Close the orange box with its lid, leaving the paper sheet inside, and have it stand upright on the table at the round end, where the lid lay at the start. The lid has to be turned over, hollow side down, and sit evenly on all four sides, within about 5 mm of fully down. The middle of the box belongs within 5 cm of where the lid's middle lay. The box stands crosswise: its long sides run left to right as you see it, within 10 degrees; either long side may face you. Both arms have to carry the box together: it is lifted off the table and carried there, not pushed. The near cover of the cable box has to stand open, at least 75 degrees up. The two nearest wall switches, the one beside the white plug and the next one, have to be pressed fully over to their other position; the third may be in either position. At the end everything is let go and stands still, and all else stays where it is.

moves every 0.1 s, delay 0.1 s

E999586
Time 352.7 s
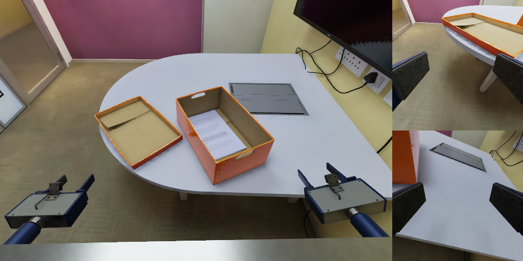C546 R598639333502536593595471509086e611621191 L397644331501541591600497500086e398623188 E505547

E999586
E999539
E999507
E999501
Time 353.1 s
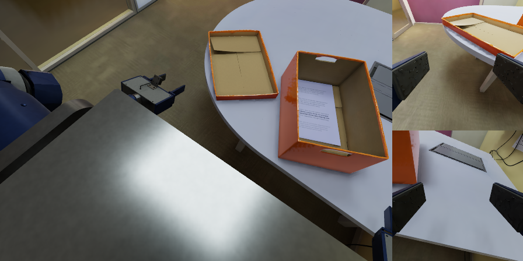C563 R640630257558536573581471449086e564612137 L479635377556541572580497439086e393614264 E545562

E939500
E867500
E795500
E724500
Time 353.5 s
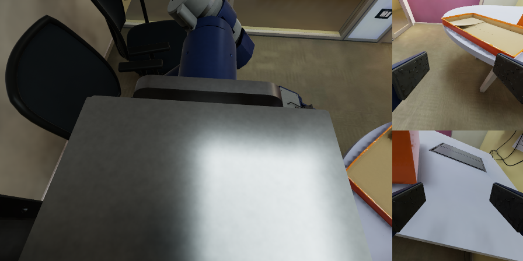C563 R589631126593536490501471404086e446613126 L603635326591541491492497400086e461614338 E601562

E652500
E581500
E520500
hold
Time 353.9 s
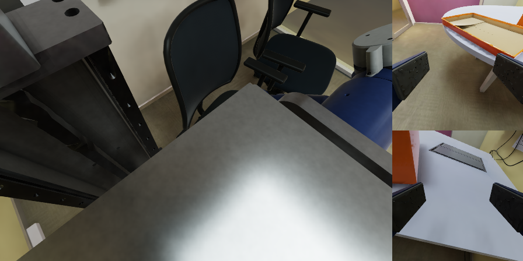C563 R490635095560536429435471430086e387617192 L639640230560541431426497433086e544619336 E639561

hold
E000414
E000414
E000461
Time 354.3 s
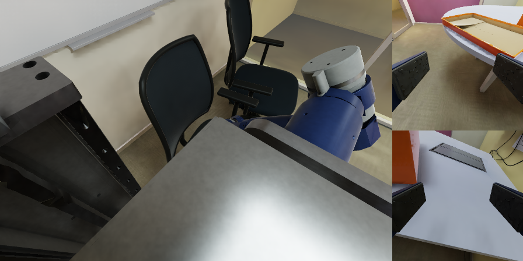C553 R510639095569536438445471422086e395621178 L639644249569541440435497424086e531622342 E623552

E000494
E000500
E061500
E132500
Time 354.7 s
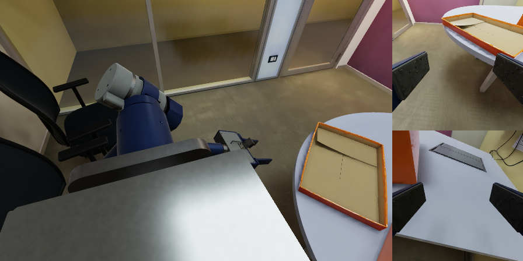C546 R623638166590536525536471412086e490620112 L561643357588541526530497405086e425621315 E566545

E204500
E275500
E347500
E419500
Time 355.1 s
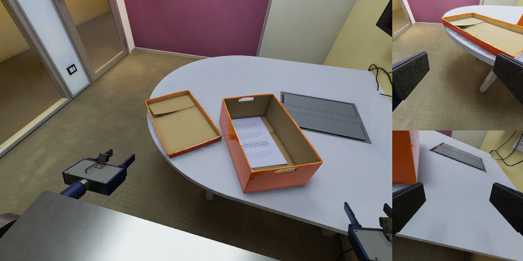C546 R626634307528536589594471483086e599616167 L432639360526541588596497473086e393618223 E514545

E480500
hold
hold
B505499499
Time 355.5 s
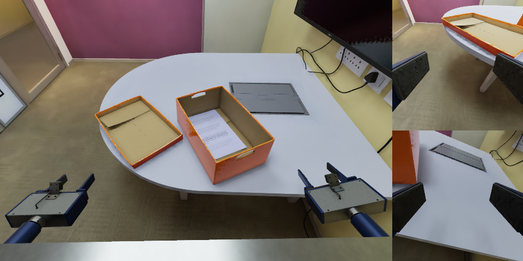C546 R598639333502536593595471509086e611621191 L397644331501541591600497500086e398623188 E500545

B510499499
B515498500
B518498500
B518497500
B518497500
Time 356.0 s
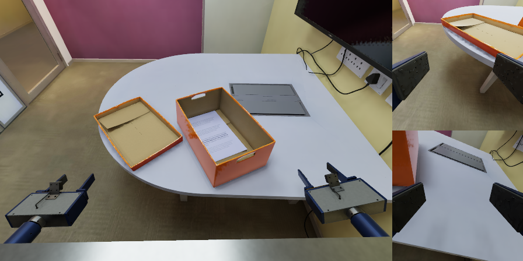C545 R599636340501536593595471510086e613618198 L398641336500541591600497501086e400620193 E500545

B518496500
B518496500
B519496500
B519497500
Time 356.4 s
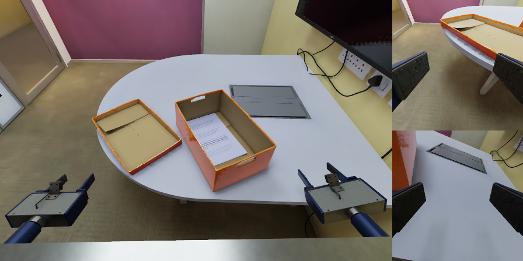C546 R601641337501536593595471510086e614623195 L399646333500541591600497501086e402624190 E500545

B519497500
B518497500
B518497500
B518496500
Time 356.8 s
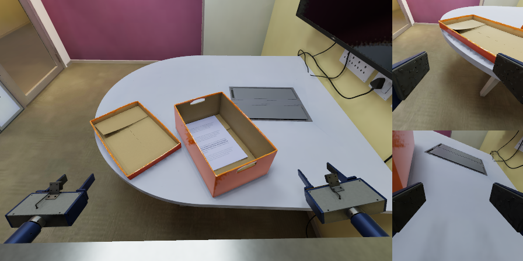C546 R596637338501536593595471510086e609619196 L394642334500541591600497501086e396621191 E500545

B518496500
B519496500
B519497500
B519497500
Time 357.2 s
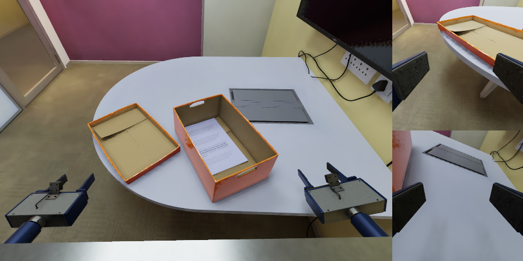C546 R600639338501536593595471510086e614621196 L399644333500541591600497501086e401622190 E500545

B518497500
B518497500
B518496500
B518496500
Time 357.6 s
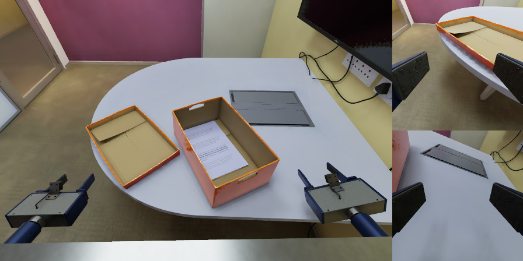C546 R599638336501536593595471510086e613620194 L398643331500541591600497501086e401621189 E500545

B518496500
B518497500
B519497500
B519497500
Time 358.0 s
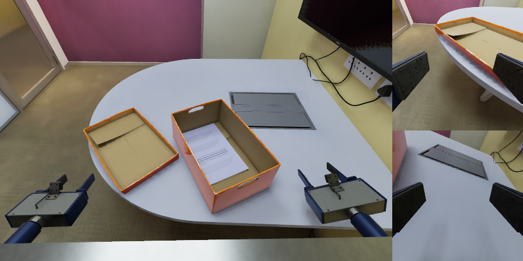C546 R598639337500536593595471511086e613621196 L397644331499541591600497502086e400623189 E500545

B514497500
B509498500
hold
hold
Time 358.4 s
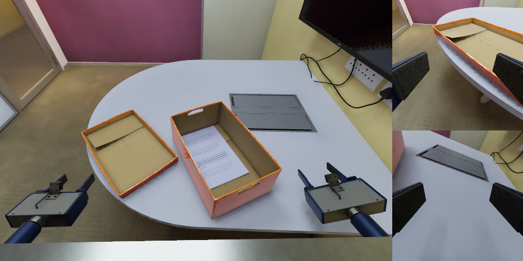C546 R599639335502536593595471510086e612621193 L397644331500541591600497501086e399623189 E500545

hold
L503496510493498494483
L505492520486495488483
L508485533480493482495
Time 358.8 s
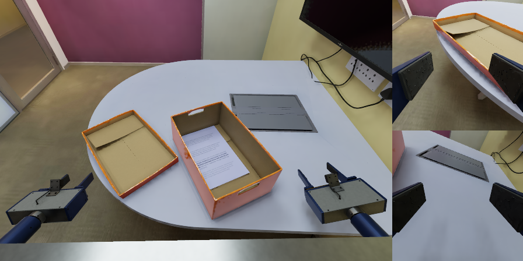C546 R598639335502536593595471510086e612621193 L397644333500549587599491505073e397626199 E500545

L509484541474492478500
L512484546471491476500e490500655
L512486547471491475500e500476637
L512492546473491476500
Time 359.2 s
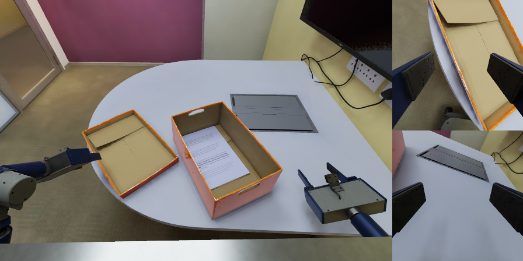C546 R599639335502536593595471510086e612621193 L402642349512577562589464528071e392632251 E500545

L512500543474491476500
L510502534479493481500
L508501527483495486500
L504499514492497492500
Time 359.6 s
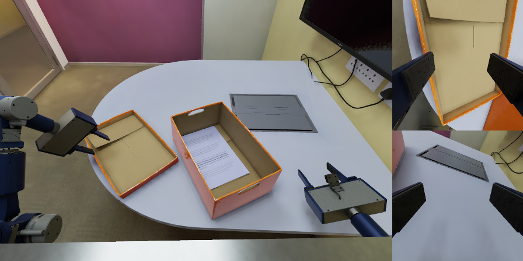C546 R599639335502536593595471510086e612621193 L406643365533588534571453553070e393618283 E500545

L501497504
hold
hold
hold
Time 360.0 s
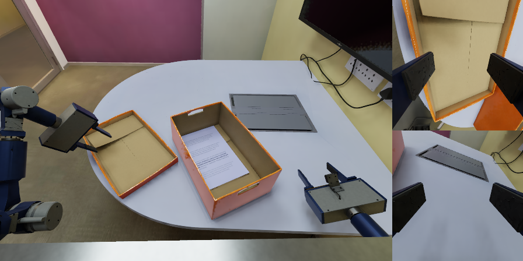C546 R599639335502536593595471510086e612621193 L406643367536588531567452557070e393614287 E500545

L501507500
L502513500
L503520500
L503525500
L500524498499501500500
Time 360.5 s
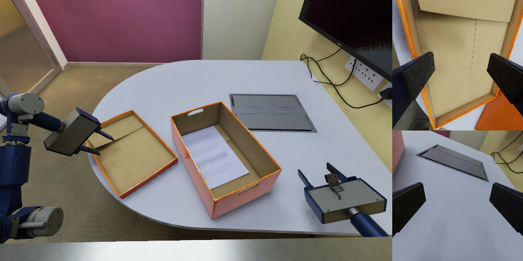C546 R599639335502536593595471510086e612621193 L407649368536588532567452557070e394616285 E500545

L498521496
L491512491
L485506487
L481503485
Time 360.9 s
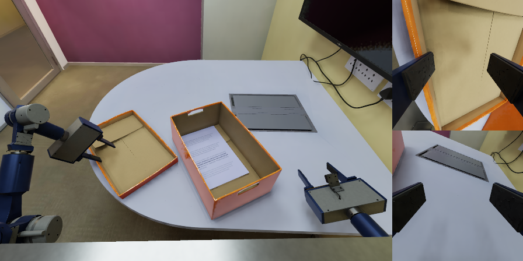C546 R599639335502536593595471510086e612621193 L405656365537588531567452556070e393619281 E500545

L480501483
L480501483
L480501484
L484499487
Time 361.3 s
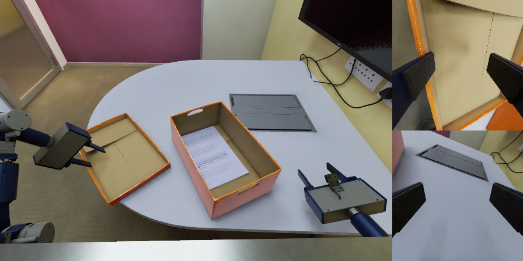C546 R599639335502536593595471510086e612621193 L397656358537587531567452556069e389621276 E500545

L487497489501500500500
L491490493503499497500
L494483495504499494500
L494478495507499491500
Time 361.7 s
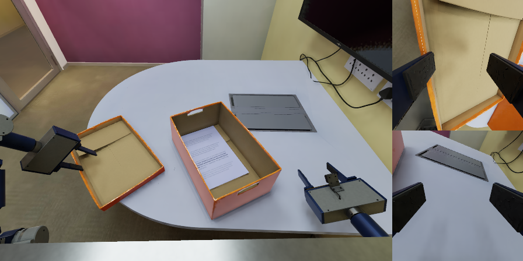C546 R599639335502536593595471510086e612621193 L392654354539586534565448555069e387623273 E500545

L493476495509498489500
L489483491512498486500
L485489488515498483500
L483498486516497481500
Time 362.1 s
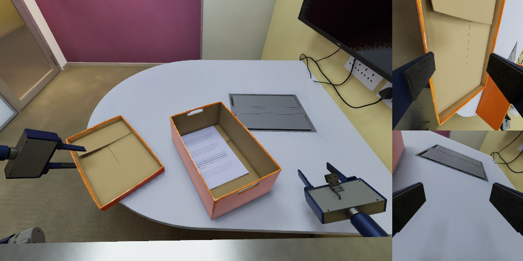C546 R599639335502536593595471510086e612621193 L388645351553570548553428546069e386625267 E500545

L483503485518497479500
L486512486518497479500
L489521489517497480500
L493527491516497481500
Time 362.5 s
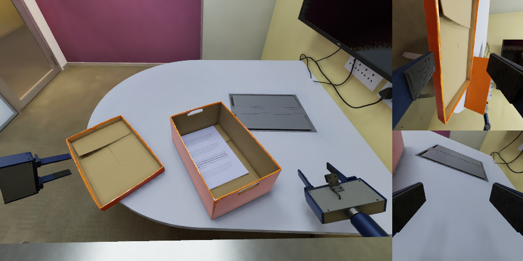C546 R599639335502536593595471510086e612621193 L382648345568535565526406523069e387629257 E500545

L494531492516497482500
L495526493513498486500
L496520495509498489500
L498509498505499494500
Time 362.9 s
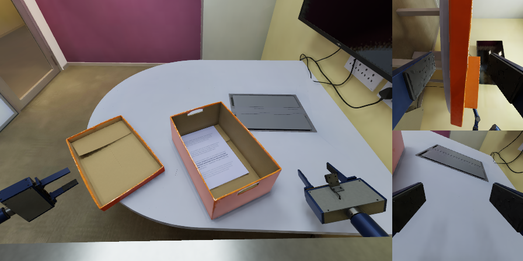C546 R599639335502536593595471510086e612621193 L381661342570504571503400502069e383628255 E500545

hold
hold
hold
hold
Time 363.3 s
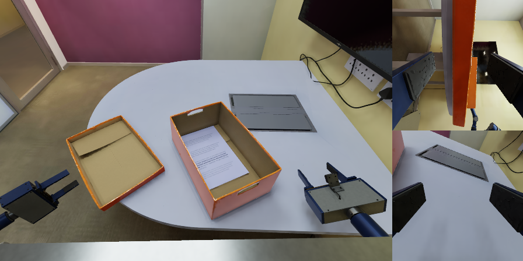C546 R599639335502536593595471510086e612621193 L380662341570499572499400500069e380627256 E500545

L503499504500500500488
L506499508500501500488
L509499512
L512499514
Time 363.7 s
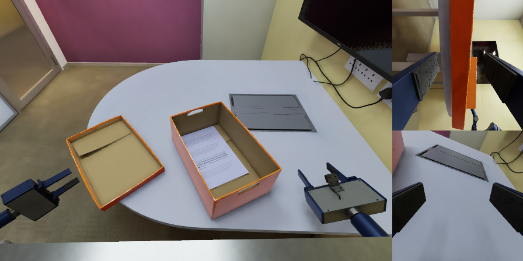C546 R599639335502536593595471510086e612621193 L381662344570499571500400499059e380627257 E500545

L515500515
L516500516
L513499513
L511499510
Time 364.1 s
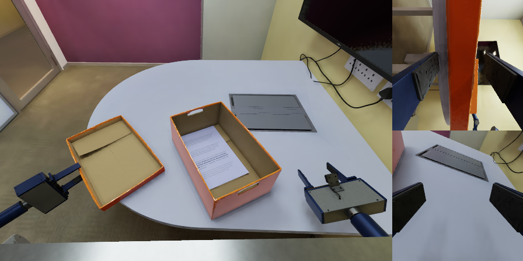C546 R599639335502536593595471510086e612621193 L387662350570499571500400499058e384627260 E500545

L506500505
hold
hold
hold
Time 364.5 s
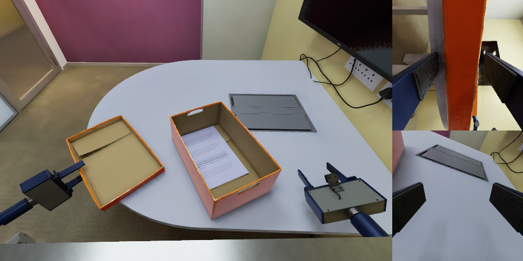C546 R599639335502536593595471510086e612621193 L390661352570499571499400499058e386627261 E500545

L500500500500500500460
L500500500500500500460
L500500500500500500466
L500500500500500500469
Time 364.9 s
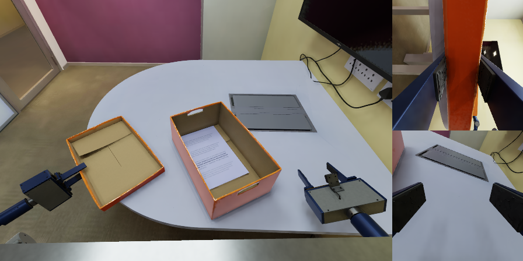C546 R599639335502536593595471510086e612621193 L390662352570499571500400499032e386627261 E500545

L499500500500500500469
L500500500500500500469
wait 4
L500494500
L500489500
L500483500501500501490
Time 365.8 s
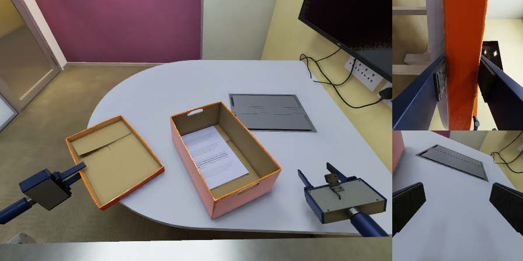C546 R598639335502536593595471510086e612621193 L390660352570500571500400500032e387627261 E500545

L500477500503500502490
L501472500507500507490
L501469500511500511490
L501466499513500513490
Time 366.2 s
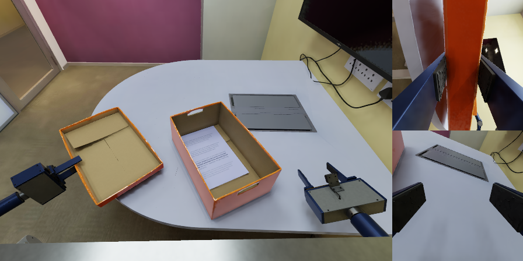C546 R599639335502536593595471510086e612621193 L390649353570500571508401492032e391629260 E500545

L500464499515500514490
L502460500518501517490
L504457500519501519490
L506454500521500520490
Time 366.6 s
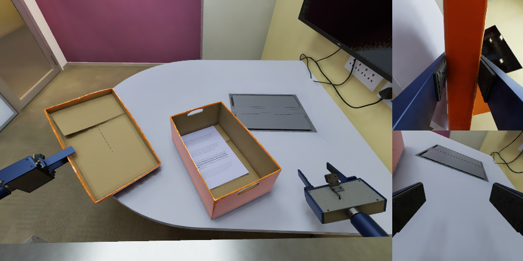C546 R599639335502536593595471510086e612621193 L390633352571500570532411468032e394629260 E500545

L507451500523501521490
L509455500523501522490
L511459500524501523490
L516466499526502525490e498500501
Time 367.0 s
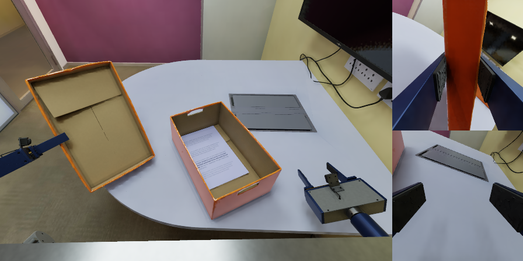C546 R599639335502536593595471510086e612621193 L393613353572501569557442441032e396629262 E500545

L520471499527503526490e499500500
L525474499527504524490
L528476499527504524490
L535478498527504523490
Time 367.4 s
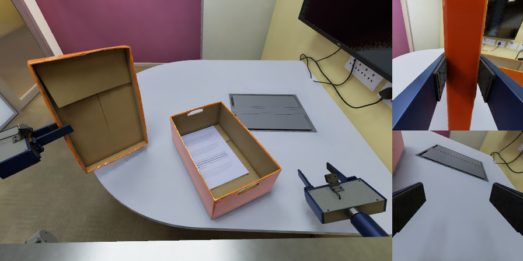C546 R599639335502536593595471510086e612621193 L402600353575502566566497425032e397629264 E500545

L541480498527505522490
L547480498526507521490
L551480498525507521490
L556481497525508519490e514499504
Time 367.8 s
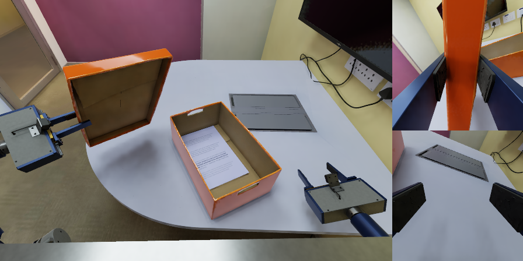C546 R599639335502536593595471510086e612621193 L421591352580504559550549429032e404628266 E500545

L560482497524509517490e514499504
L561488497523509516490
L561493497522509515490
L560507497521508513490
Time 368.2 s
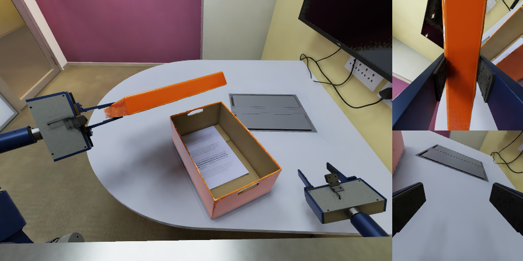C546 R599639335502536593595471510086e612621193 L448584351587507550523582448032e411628268 E500545

L559520497520508511490
L557528497517509510490e513506484
L555529497517509509490e508506486
L548528497515507508490
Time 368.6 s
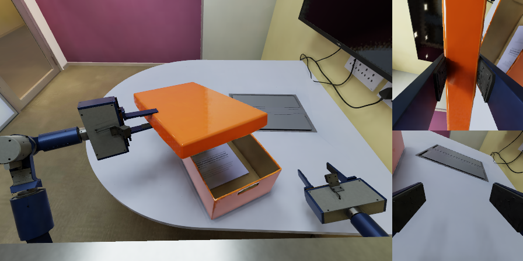C546 R599639335502536593595471510086e612621193 L474593350591510540501597475032e420629264 E500545

L543524497512506507490
L535520498510505505490
L529517498508505503490
L522513499506504503490
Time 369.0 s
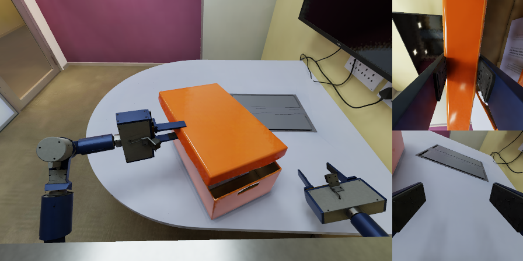C546 R599639335502536593595471510086e612621193 L492603349594512533489599493032e424630261 E500545

L517509500505502502490
L509504500
L502501500e495501501
Le494501502
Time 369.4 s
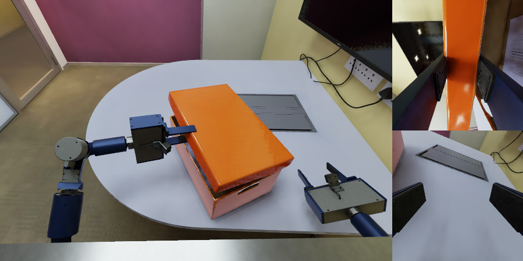C546 R599639335502536593595471510086e612621193 L498606349594513531487599499032e426629261 E500545

hold
hold
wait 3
L501503499
L501506498499500501490
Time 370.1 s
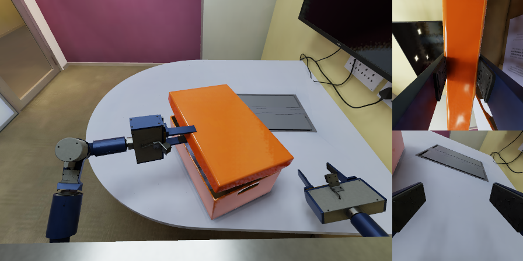C546 R599639335502536593595471510086e612621193 L497607349594513531487599499032e424630260 E500545

L501509498
L502511498
L502512498
L501513499499500500490
